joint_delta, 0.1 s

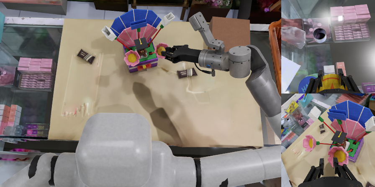R joints 88 79 -71 -118 115 52 8, 404 -121 275, 39 77 -50, 72 -59 -36, 21. L joints 61 53 -67 -91 -37 42 -49, 275 640 16, 62 -3 -79, -4 -100 0, 35. Camera 2 -45 1040, 31 1 -95, 2 -100 -1

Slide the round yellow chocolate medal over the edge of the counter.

R500500500500500500500501 L517478483489508491486499
